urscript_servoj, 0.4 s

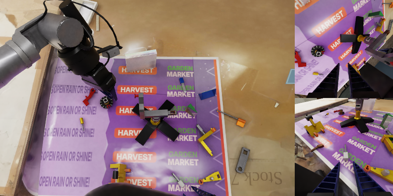R joints 1 -71 73 -113 116 26 52, 163 -140 28, 54 70 -46, 78 -62 -2, 35. L joints -65 55 -57 -69 106 81 87, 394 163 131, -17 -44 -88, -30 -83 47, 23. Camera 153 -4 862, 34 7 -94, 21 -98 0
servoj([0.0198, -1.2472, 1.2732, -1.9803, 2.0255, 0.4598, 0.9008]) # right
rq_move(169) # right
servoj([-1.1431, 0.9585, -0.9975, -1.2082, 1.8502, 1.4072, 1.5148]) # left
rq_move(197) # left

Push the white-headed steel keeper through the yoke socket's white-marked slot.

servoj([0.0124, -1.2010, 1.2545, -1.9623, 1.9993, 0.4236, 0.8695]) # right
rq_move(172) # right
servoj([-1.1431, 0.9607, -0.9946, -1.2106, 1.8521, 1.4065, 1.5148]) # left
